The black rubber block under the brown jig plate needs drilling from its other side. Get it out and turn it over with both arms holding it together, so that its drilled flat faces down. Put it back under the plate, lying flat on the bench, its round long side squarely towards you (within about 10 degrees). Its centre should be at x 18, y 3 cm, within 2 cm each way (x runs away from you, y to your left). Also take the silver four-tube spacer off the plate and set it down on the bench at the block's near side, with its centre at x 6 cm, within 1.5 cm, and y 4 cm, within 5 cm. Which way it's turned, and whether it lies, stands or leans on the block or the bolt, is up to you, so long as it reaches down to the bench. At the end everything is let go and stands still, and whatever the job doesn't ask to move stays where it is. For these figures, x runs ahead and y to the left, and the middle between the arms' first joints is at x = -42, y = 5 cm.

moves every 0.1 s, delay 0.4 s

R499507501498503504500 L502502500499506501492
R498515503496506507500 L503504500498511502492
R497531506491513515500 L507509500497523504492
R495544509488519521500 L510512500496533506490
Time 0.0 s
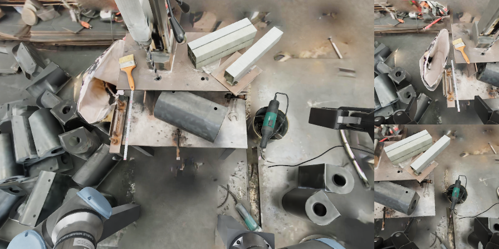C572 R563593286503589545600501492087 L381590305504588548600499492087

R493563512482527531493 L515517500497547507500
R491578515478534538493 L518521500497559508500
R490588518475538544489 L521524500500568507500
R489594519473541547489 L522525500503573506500
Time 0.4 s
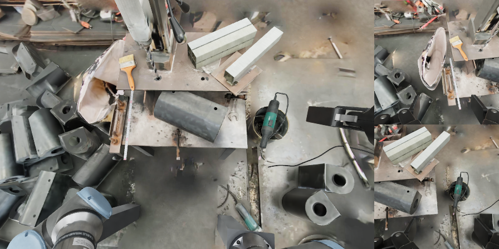C572 R563597287500591542599506487087 L381591305507588546599501483080

R489597520472543549492 L524526501507576503500
R489598521471544550493 L524527501511577501500
R488600522471544551493 L525527501515576498500
R487601524471544551494 L525527500519576496500
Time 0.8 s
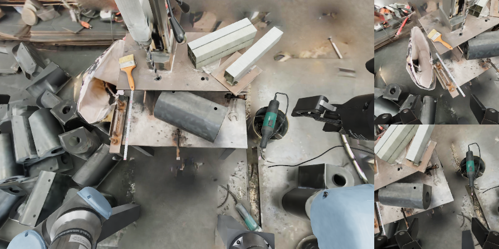C572 R561611290485594531590526464082 L385595305518590539585505448078

R485604528471544551494 L525527500523574493500
R483606532471544550495 L525527500527573491500
R479608538472542549500 L525528500531571488500
R476608543473540547500 L525528501534570485500
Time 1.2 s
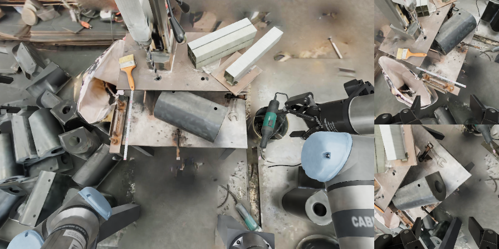C572 R557638296452586519550544425074 L391603305539589524530513405078

R474602542475536543500 L526528501538567483500
R473595540477532539500 L526529501542566480500
R472581534482525531500 L527529501546562478500
R470570530485520525500 L527530500550560476500
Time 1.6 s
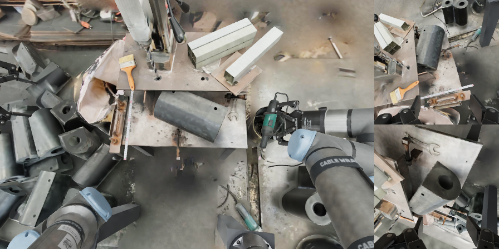C572 R553664305428565524500534406068 L397610305556582512473532409078

R469554524490513517500 L527531500554557474500
R469541519494508511500 L528531500557554472500
R473529514497504506500 L526529501556547472500
R477521511499502503500 L524527501554541473500
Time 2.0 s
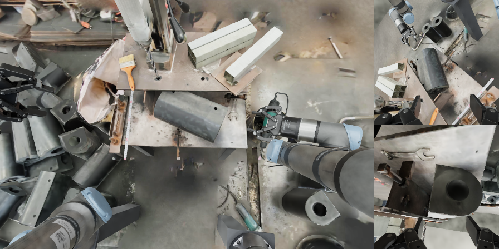C572 R547687315418545535466511407068 L403616305571570502441561448078

R484513508 L520523501546532476500
R490508505 L517519501538525480500
R494504503 L511512500526516487500
R497502502 L507507500515509492500
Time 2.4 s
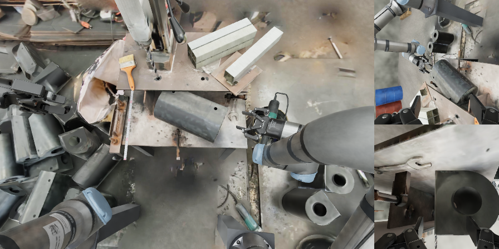C572 R540698321416538540457500410068 L408623305583555494445583503078

R499501501 L504504500508504496500
L502502500504502498500
hold
hold
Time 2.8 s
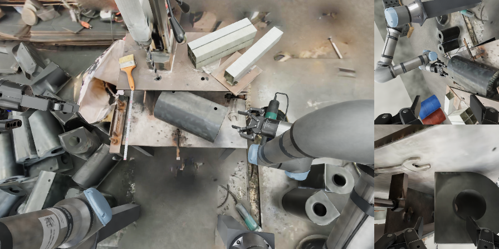C572 R537700322416538540457500410068 L412627305590543491465584542078

hold
hold
R495503502
R491506504
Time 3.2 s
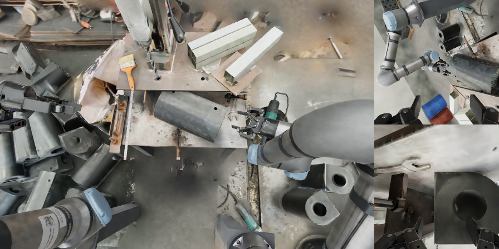C572 R537700322416538540457500410068 L413628305591541491468582547078

R482511507
R476515510
R475515510
R476514509
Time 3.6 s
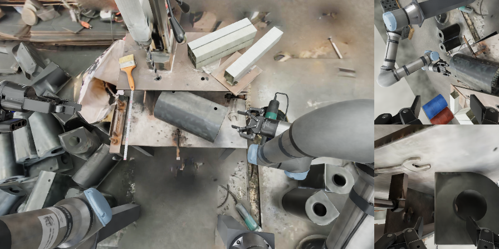C572 R537700322416538540457500410068 L413628305591541490468582547078

R478512508
R479510508
R480509508
R480509508
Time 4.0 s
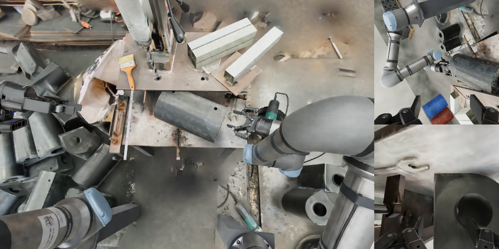C572 R532704324416538540457500410068 L413628305591541490468582547078

R481508508
R481508508
R483507507
R485506506
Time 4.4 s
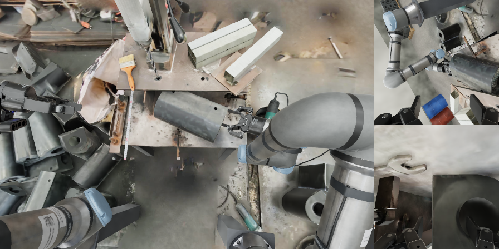C572 R527706326416538540457500410068 L413628305591541490468582547078

R490504504
R494503502
R497501501
R498501501
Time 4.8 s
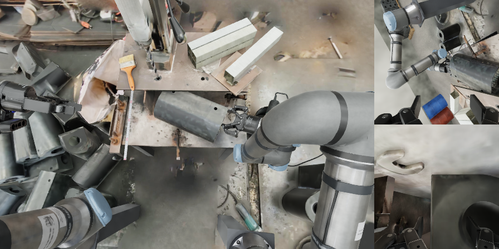C572 R522708328416538540457500410068 L413628305591541490468582547078

hold
hold
hold
R500500500500500500460
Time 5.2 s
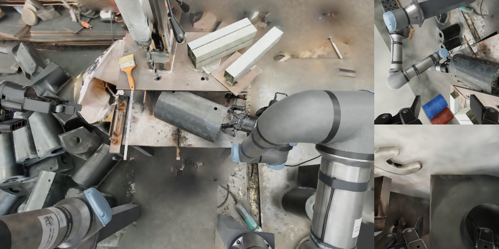C572 R521709329416538540457500410068 L413628305591541490468582547078

R500500500500500500460
R500500499500500500460
hold
R500500499500500500460
R500500501500500500460
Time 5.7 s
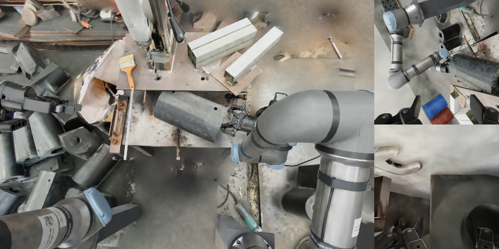C572 R520709329416538540457500410068 L413628305591541490468582547078

R500500501500500500460
R500500501500500500460
hold
hold
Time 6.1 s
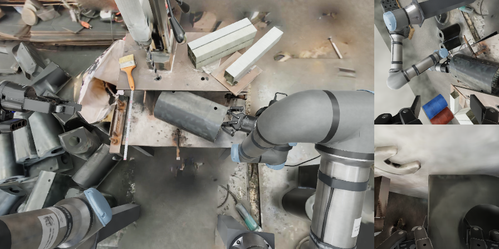C572 R520709329416537540457500410049 L413628305591541490468582547078

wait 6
R500498501
R501496500499500499490
R502495500
R502493500
R503491500
R503490499500500499490
R503491499
R504491499
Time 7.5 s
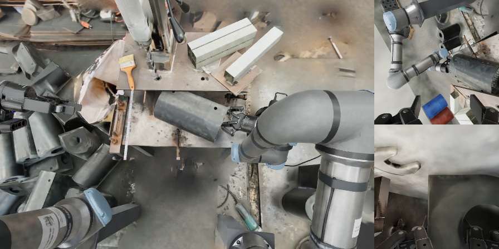C572 R520709329416538539457500410049 L413628305591541490468582547078

R505490498
R506490498
R506491497
R507492497
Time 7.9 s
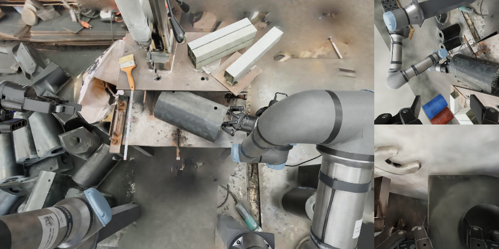C572 R520709329417539539457499410049 L413628305591541490468582547078

R509492496
R509491496
R508492497
R509492496
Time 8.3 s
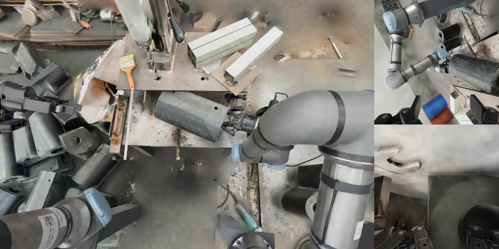C572 R521709328417540539457499410049 L413628305591541490468582547078

R511491495
R511490495
R510490496
R512490495
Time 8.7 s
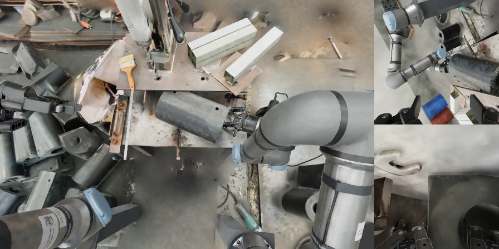C572 R522709328417540539457499410049 L413628305591541490468582547078

R511489496
R512489495
R514488494
R513488494
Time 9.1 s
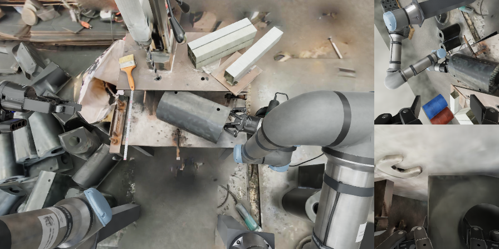C572 R523709327417540539457499410049 L413628305591541490468582547078

R500500500500500500490
hold
R497499501
R496499502
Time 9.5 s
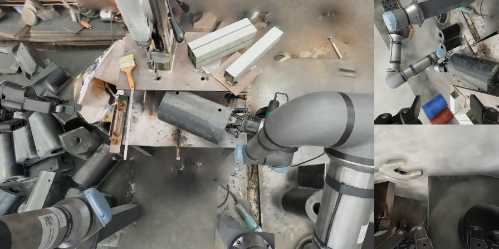C572 R525709327417540539457499410049 L413628305591541490468582547078

R492499504
R495499500
R499499497
R504499494
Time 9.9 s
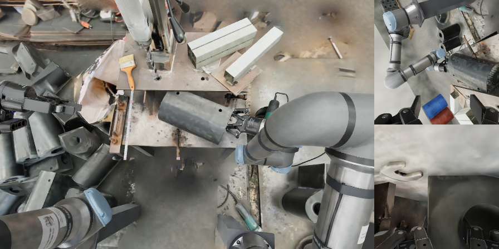C572 R525709326417541539457499410049 L413628305591541490468582547078

R505499493
R505498495
R501498499
R497498504
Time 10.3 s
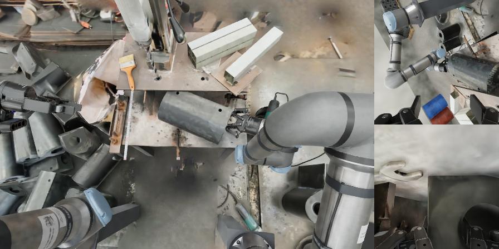C572 R525709326417541539457499410049 L413628305591541490468582547078

R497498505
R497498505
R497498505
R498498504
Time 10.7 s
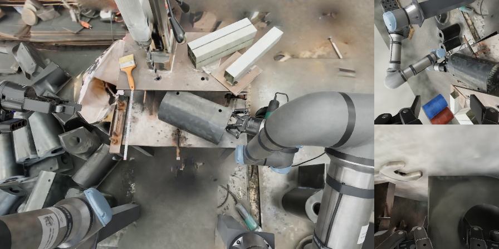C572 R525709326417541539457499410049 L413628305591541490468582547078

R498498504
R498498503
R498498502
R498498502
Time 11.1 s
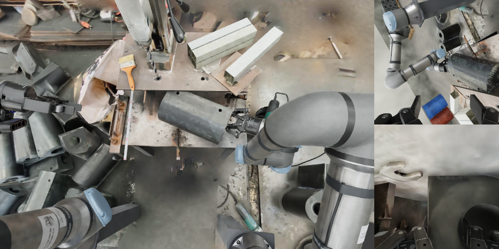C572 R525709326417541539457499410049 L413628305591541490468582547078

R498496502
R498494502
R499492501500500499490
R500490501
R500489500
R501489500500499498490
R502490499
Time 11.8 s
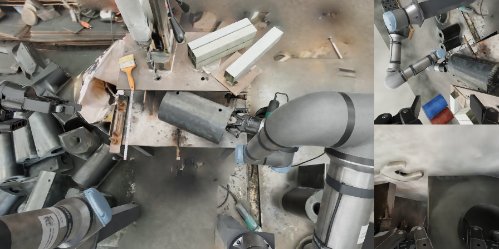C572 R525709327417541539457498410049 L413628305591541490468582547078

R503491499501500500490
R504491498
R505491498
R505492498
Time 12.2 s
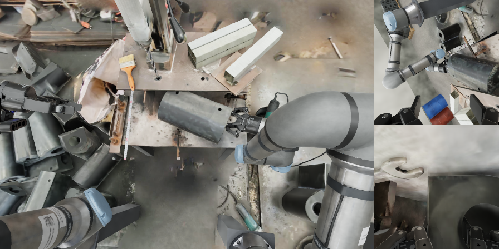C572 R525708327418542539456498410049 L413628305591541490468582547078

R506492498
R507492497
R508492497
R507492497
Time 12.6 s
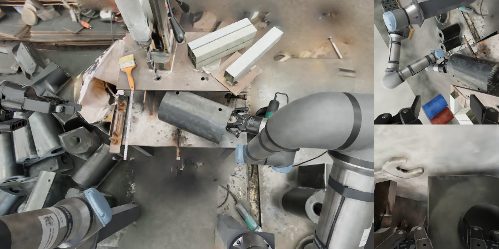C572 R525708326418543539456498410049 L413628305591541490468582547078

R506493497
R508492496
R508492496
R509491496501501500490
R510490495
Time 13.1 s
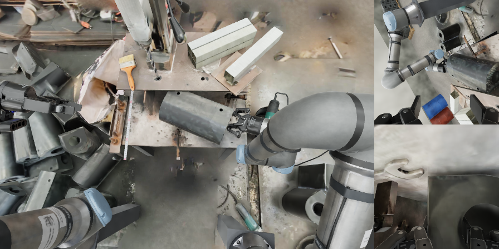C572 R526708326418543539456498410049 L413628305591541490468582547078

R509490496
R508491497
R509491496
R509491496
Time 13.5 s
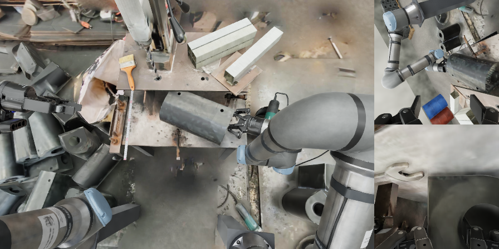C572 R527709325418543539456498410049 L413628305591541490468582547078

R510490496
R511489495
R511489496
R511489496
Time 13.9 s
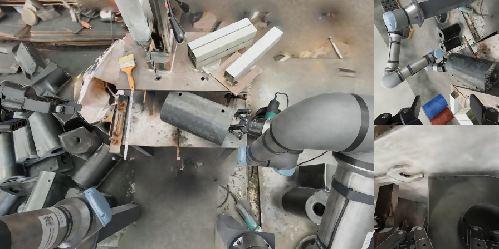C572 R528708325419543539456498410049 L413628305591541490468582547078

R512489495
R511488496501501501490
R512488495
R513487494
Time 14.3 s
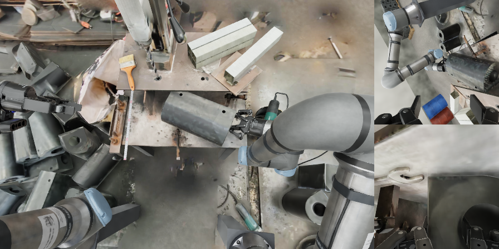C572 R529709324419544539456498410049 L413628305591541490468582547078

R513487495
R514487494
R515485494
R517484493
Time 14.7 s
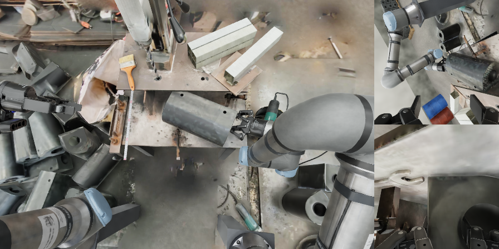C572 R530709324419544539456498410049 L413628305591541490468582547078

R516484494
R517484493
R500500500500500500490
hold
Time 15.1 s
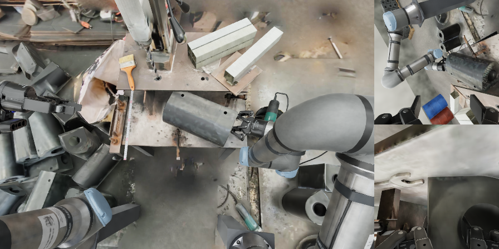C572 R531710323419544539455498410049 L413628305591541490468582547078

R497500502
R493500504
R496499501
R500497497
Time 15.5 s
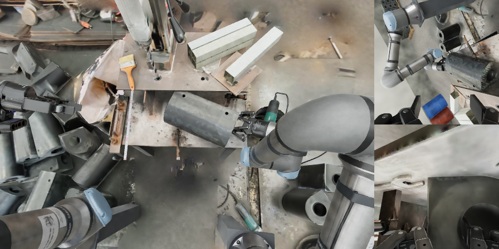C572 R532710323419544539455498411050 L413628305591541490468582547078

R503494495
R507492493
R507493494
R506493496
R504492499
R500493501
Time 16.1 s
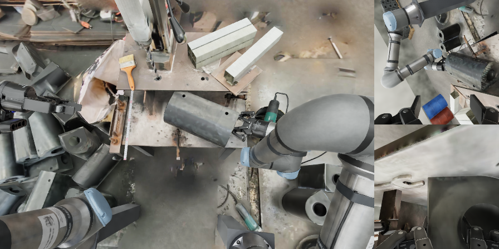C572 R532710322420545539455498411050 L413628305591541490468582547078

R495493504
R493493505
R493493505
R493493503
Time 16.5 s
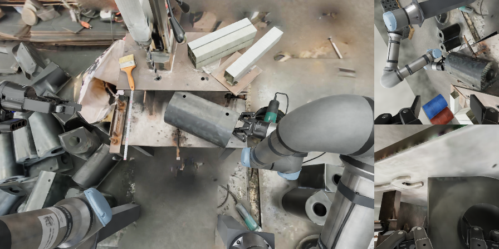C572 R533710322420545539455497411050 L413628305591541490468582547078

R494494502
R494493503
R494492503
R494493502
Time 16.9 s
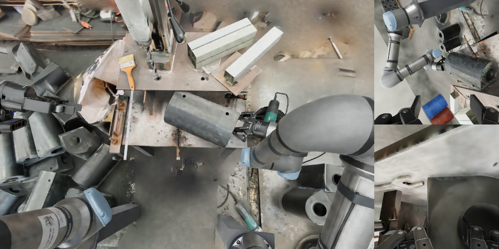C572 R532710322420545539455497411050 L413628305591541490468582547078

R495493502
R495493502
R495491502
R496489501
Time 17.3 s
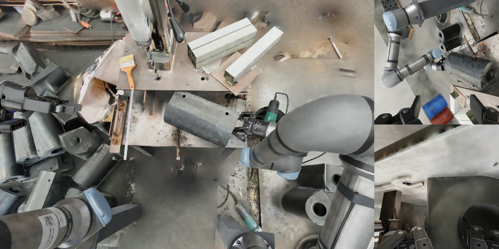C572 R532710322420545539455497411050 L413628305591541490468582547078

R497486501
R498483501
R499482500501499500490
R500482500
R501483502501498499490
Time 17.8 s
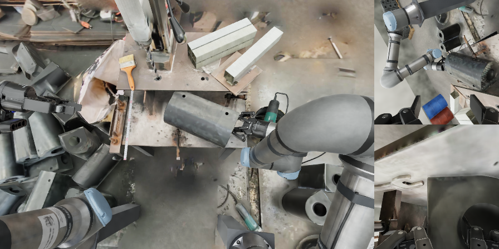C572 R532709322420545539454497411050 L413628305591541490468582547078

R502484504
R502487505501497500490
R503486507501497500490
R503487508501496500490
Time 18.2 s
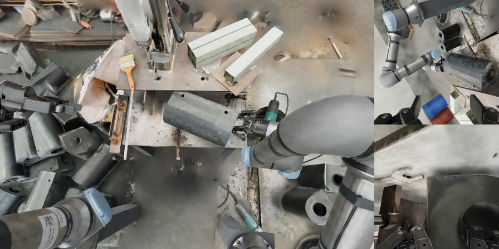C572 R532707322420545539455497411050 L413628305591541490468582547078

R505487509501496500490
R506486508501495501490
R506486505501496501490
R507489502
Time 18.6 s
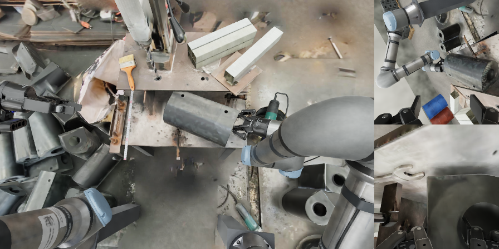C572 R532706323420546538456497410050 L413628305591541490468582547078

R507490501
R508490500
R508489500
R507490499
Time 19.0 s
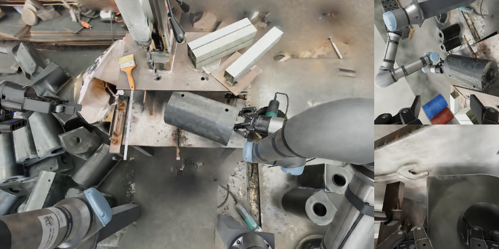C572 R533705324419547536458497409050 L413628305591541490468582547078

R509489499
R508489499
R508489498
R510489498
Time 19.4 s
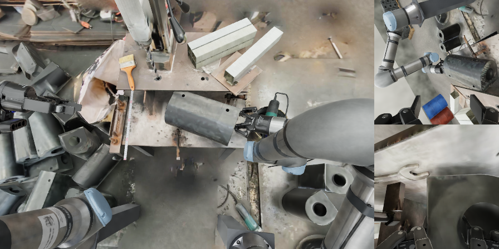C572 R534705324419547535459497409050 L413628305591541490468582547078

R510488498
R509489498
R510489497
R509489498
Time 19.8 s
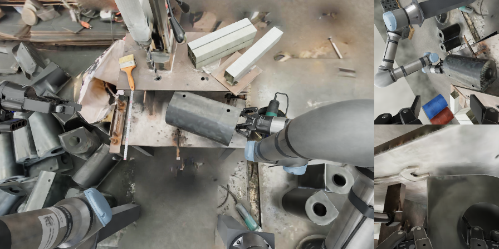C572 R535705324419547534459497409050 L413628305591541490468582547078

R509489498
R510489497
R510488497502501502490
R510488497502501502490
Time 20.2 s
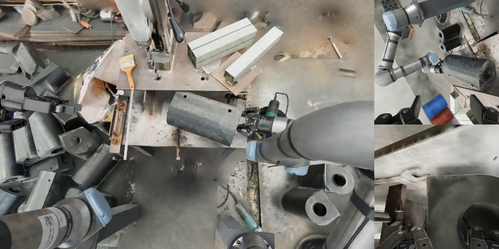C572 R536705323419547534460497409050 L413628305591541490468582547078

R511488497502501502490
R509488498
R509488498
R508488498
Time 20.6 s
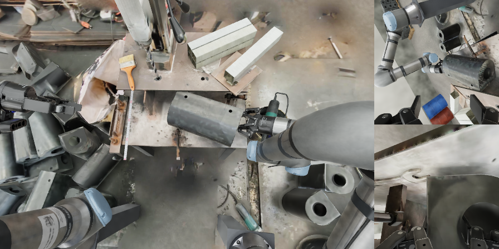C572 R536705323419547534460497409050 L413628305591541490468582547078

R509488498
R508488498
R508488498
R509487498
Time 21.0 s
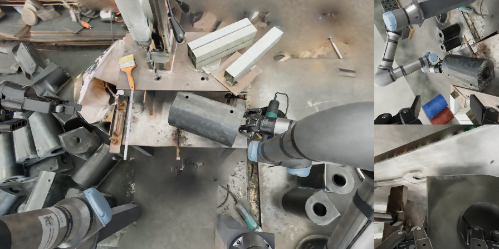C572 R538705323419547534459496409050 L413628305591541490468582547078

R509487498
R508487498
R509487498
R508487498
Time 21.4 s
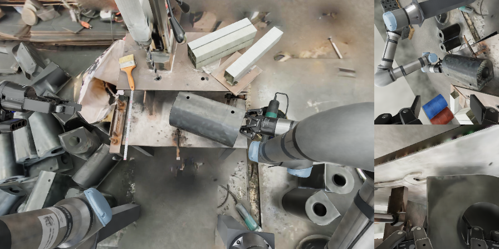C572 R539705322419547535459496409050 L413628305591541490468582547078

R508487498
R509486498
R507486499
R507487499
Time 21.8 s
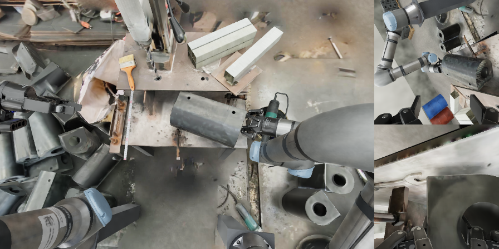C572 R540705322419547535459496409050 L413628305591541490468582547078

R507486499
R506486499
R500500500500500500490
hold
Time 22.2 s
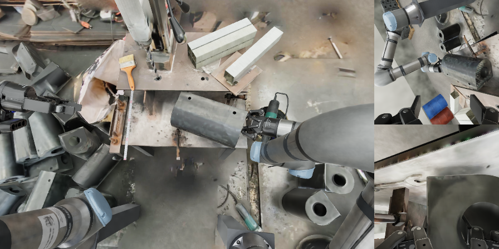C572 R540705321419547535459496409050 L413628305591541490468582547078

R499500501
R498500501
R498499501
R498498501
